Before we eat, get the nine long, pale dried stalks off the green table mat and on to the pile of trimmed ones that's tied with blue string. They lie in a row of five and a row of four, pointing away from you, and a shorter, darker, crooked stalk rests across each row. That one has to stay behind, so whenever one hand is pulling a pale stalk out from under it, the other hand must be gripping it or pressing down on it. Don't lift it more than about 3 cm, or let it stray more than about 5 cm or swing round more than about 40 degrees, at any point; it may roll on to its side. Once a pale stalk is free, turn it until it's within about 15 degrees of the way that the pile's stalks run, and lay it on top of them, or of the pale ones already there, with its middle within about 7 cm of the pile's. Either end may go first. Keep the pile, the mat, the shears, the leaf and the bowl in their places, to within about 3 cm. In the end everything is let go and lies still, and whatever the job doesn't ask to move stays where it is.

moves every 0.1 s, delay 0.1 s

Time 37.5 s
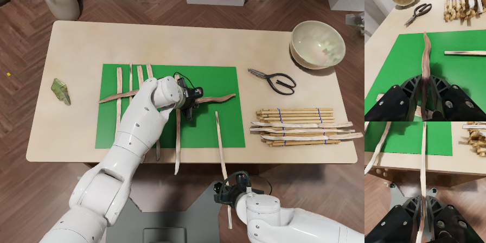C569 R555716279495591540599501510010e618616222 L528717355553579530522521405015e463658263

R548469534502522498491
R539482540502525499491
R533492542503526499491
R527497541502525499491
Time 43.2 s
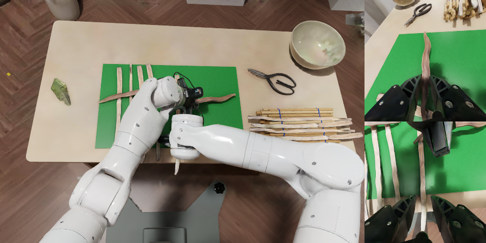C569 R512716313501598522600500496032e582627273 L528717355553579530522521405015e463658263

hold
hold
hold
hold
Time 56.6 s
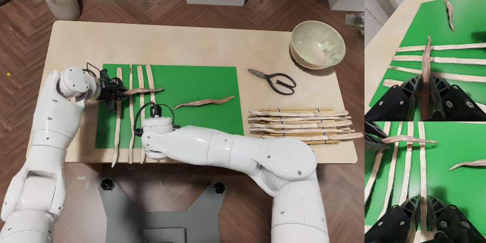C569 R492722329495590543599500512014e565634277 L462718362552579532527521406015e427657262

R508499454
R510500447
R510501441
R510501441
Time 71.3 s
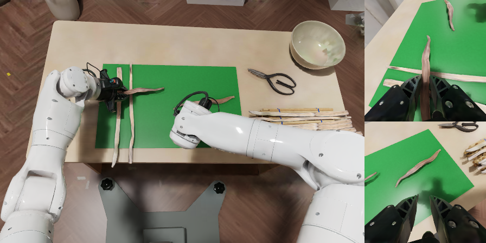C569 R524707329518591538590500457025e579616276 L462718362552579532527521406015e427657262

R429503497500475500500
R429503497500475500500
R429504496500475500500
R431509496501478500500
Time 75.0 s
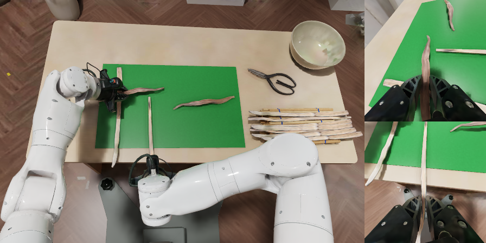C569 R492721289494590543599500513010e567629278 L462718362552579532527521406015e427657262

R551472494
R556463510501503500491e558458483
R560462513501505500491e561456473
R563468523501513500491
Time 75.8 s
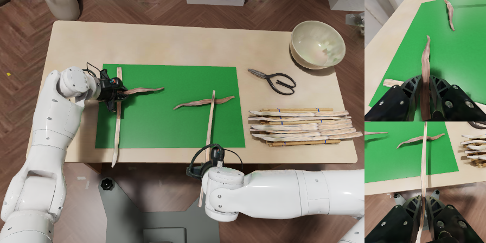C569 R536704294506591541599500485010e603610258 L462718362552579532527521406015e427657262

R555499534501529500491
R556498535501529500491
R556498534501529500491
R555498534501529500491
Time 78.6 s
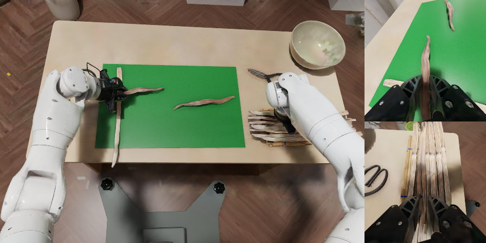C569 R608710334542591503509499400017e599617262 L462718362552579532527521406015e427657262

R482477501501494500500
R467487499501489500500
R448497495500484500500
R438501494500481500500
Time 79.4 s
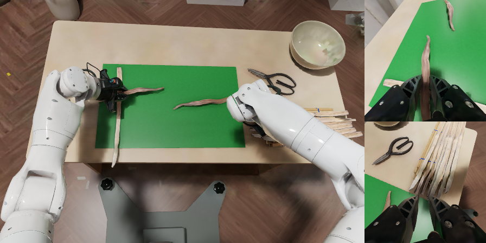C569 R573704332538591519545500411020e597615264 L462718362552579532527521406015e427657262

R428503493500479500500
R428503492499479500500
R429504492499478500505
R429504492500478500505
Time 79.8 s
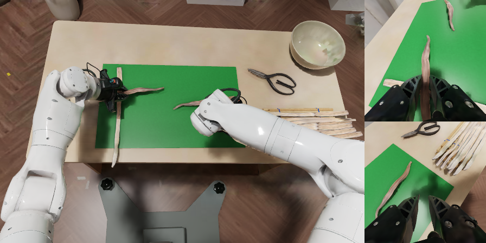C569 R545705330531591529568500427021e587616272 L462718362552579532527521406015e427657262

R428504491500479500505
R427503491500479500500e457498518
R428503492500478500500e455497516
R430501493500478499500
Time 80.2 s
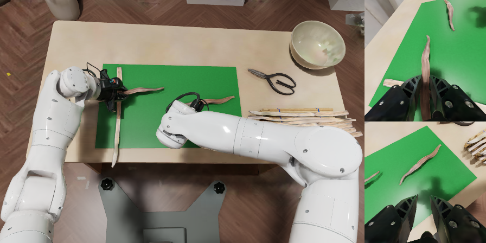C569 R518707328521591536586501449027e573617279 L462718362552579532527521406015e427657262

R430501493500479499500
R428502493500479500500
R428503492500479500505
R429503491500480500505
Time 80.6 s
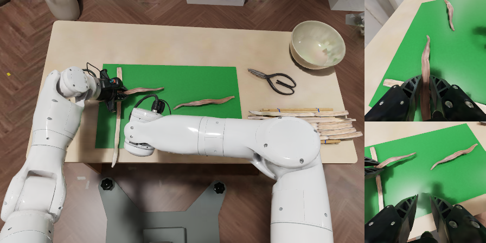C569 R490708326510591541597500477028e555618283 L462718362552579532527521406015e427657262

R430508491500483500500
R432513491501485500500
R447518491500491500500
R462520492500496500500
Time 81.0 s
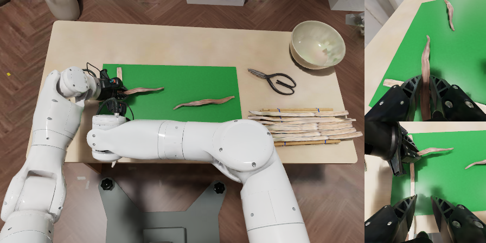C569 R464711325501590543600500499031e537621282 L462718362552579532527521406015e427657262

R482513496e482515491
R493505496e495509496
R499502498
hold
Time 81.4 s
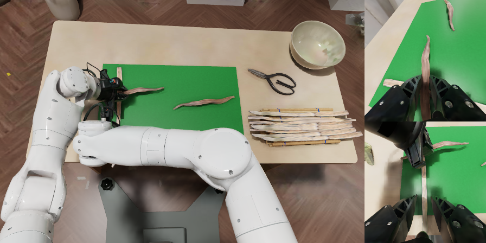C569 R457715323499590543600500501031e529626279 L462718362552579532527521406015e427657262

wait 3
R500509501
R500519501500499500500
R500521499
R500517497
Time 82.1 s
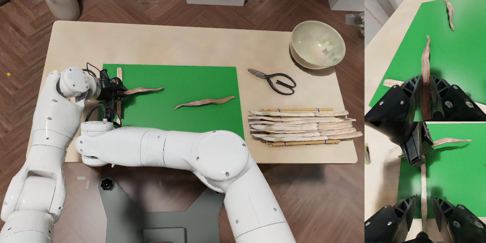C569 R457719324499590543600500502031e528628278 L462718362552579532527521406015e427657262

R499509498499499500468
R499504498499499500468e501507498
R499500500500500500482e501505499
R501502499500501500486
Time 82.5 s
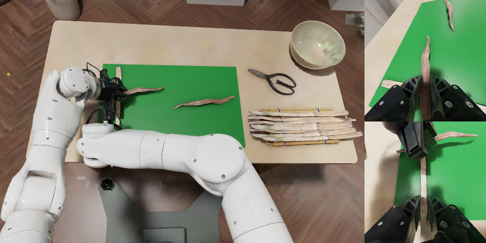C569 R457722324499590543600500503014e528630277 L462718362552579532527521406015e427657262

R502501500500501500486
R501500500500500500486
hold
hold
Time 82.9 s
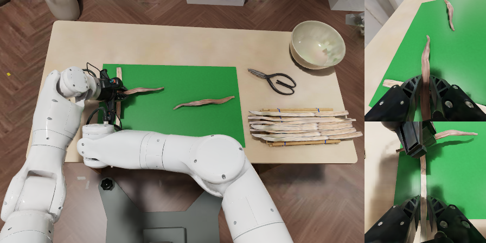C569 R457723323499591542600500502014e528631277 L462718362552579532527521406015e427657262

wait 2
R501498485
R503496470
R510498457
R518500452
R529501452
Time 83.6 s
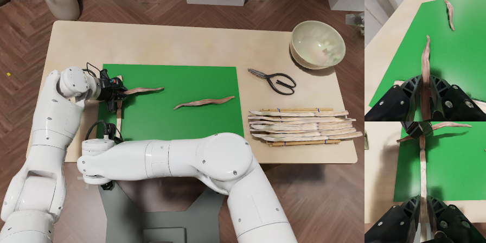C569 R459721311499590543600500502014e533631278 L462718362552579532527521406015e427657262

R535500456
R540500459
R540501459
R542496464
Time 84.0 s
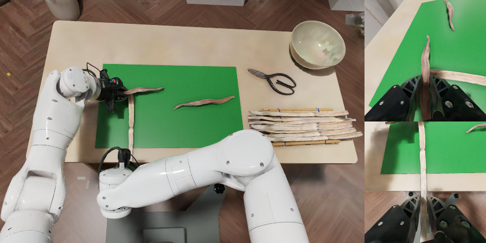C569 R472721293499590543600500502014e544630280 L462718362552579532527521406015e427657262

R543491469
R548477486e535469507
R553466499e544456506
R557461515502504500490
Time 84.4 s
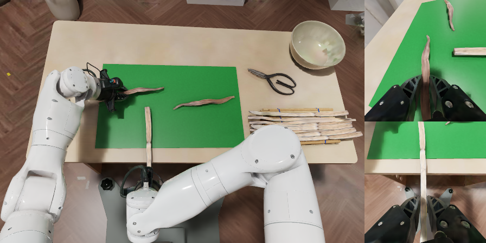C569 R490716281499591541600500503014e558624281 L462718362552579532527521406015e427657262

R560465518501508500490
R562476525501514500490 L500503500
R563484531501520500490e554473478 L500506500
R564492535501525500490e546480477 L500508500
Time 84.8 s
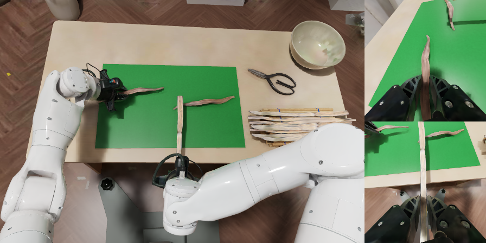C569 R513705287504591541599500490014e579611277 L462719362552579532527521406015e427657262

R562495539502527500490 L502507500
R562498540501528500490 L502504500
R562499539500528500490 L502501500
R562499539501527500490
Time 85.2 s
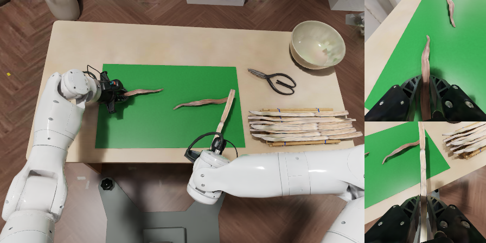C569 R538703300519591537589500455014e594606267 L462721361552579532527521406015e428657262

R562499538501527500490
R561499537501528500490
R561498538501528500490
R561499537501527500490
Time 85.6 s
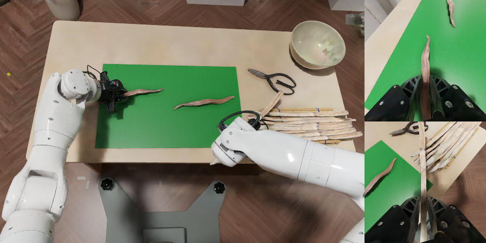C569 R563703314532591527566500425014e601606260 L462721361552579532527521406015e428657262

R561500537501527500490
R561500537500527500490
R560500537500527499490
R556500535501526499490e487518513
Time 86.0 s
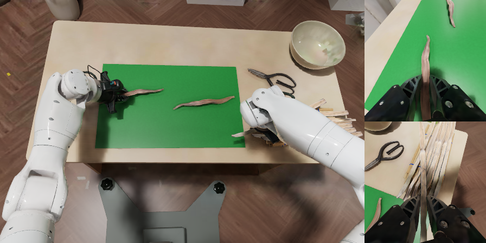C569 R587703328539591514533500406014e601608260 L462721361552579532527521406015e428657262

R553501533500525499490e482522515
R536513520499518500490
R520521512500510500490
R506523505500503500490
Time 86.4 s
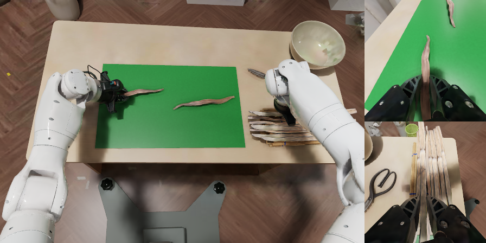C569 R606704339543590502504500400014e596615266 L462721362552579532527521406015e428657262

R501521501
R497513499e496514500
R498506499e498510499
R498503499
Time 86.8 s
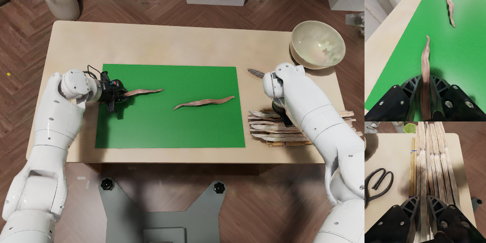C569 R607710340543590502503501400014e593619267 L462721362552579532527521406015e428657262

R501502499
hold
hold
hold
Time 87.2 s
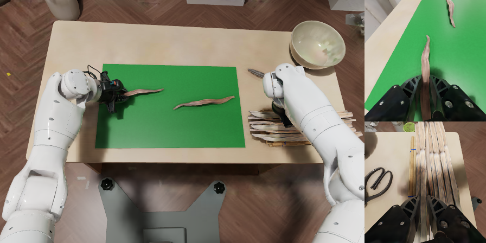C569 R607711339543590501503500400014e593620267 L462721362552579532527521406015e428657262

hold
R499500500500500501514 L500500500500500500515
R499500500500500501508 L500500500500500500515
R500500500500500500506 L500500500500500500512
hold
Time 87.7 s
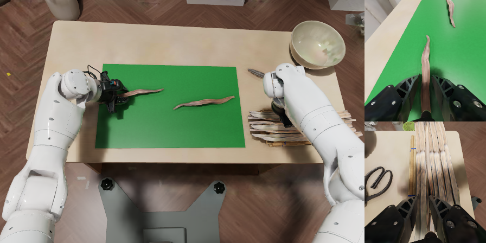C569 R607711339542591501503500400023e593620267 L462721362552579532527521406028e428657262

hold
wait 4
R500488500 L494491496
R500477500 L488482493
R494463502 L479472484
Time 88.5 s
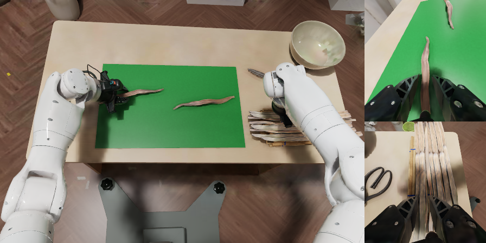C569 R607709339542591501503500400022e594619267 L462719361552579532526521406028e426658260

R487456501 L475466475
R471461501 L474466468
R459469500 L477469463
R461480500 L483478469
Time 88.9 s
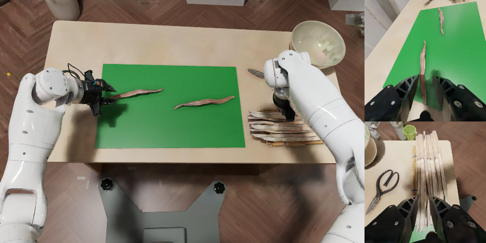C569 R600694338542591500501500400022e595612266 L453705351552579532527521406028e416659252

R469485501 L487485476e474493479
R484492500 L493494487e481492489
R493496501 L494501494
L500502498
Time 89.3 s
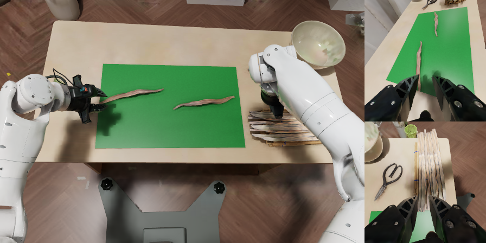C569 R590690338542591501502500400022e593610268 L449700344552579533527521406028e408658244

hold
hold
hold
hold
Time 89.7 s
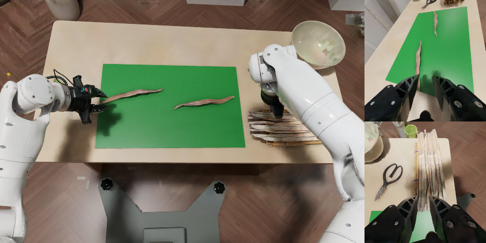C569 R590690338542591501502500400022e593610268 L449700344552579533527521406028e408658244

hold
hold
hold
hold
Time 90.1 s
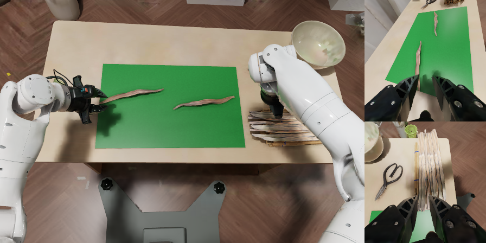C569 R590689338542591501502500400022e593610268 L449700344552579532527521406028e408658244

hold
hold
hold
hold
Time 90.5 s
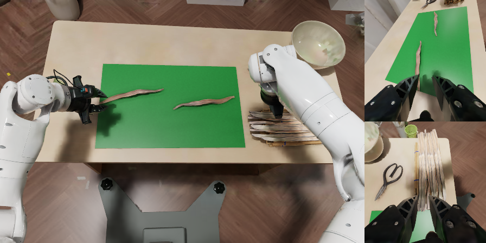C569 R590689338542591501502500400022e593610268 L449700344552579532527521406028e408658244

done
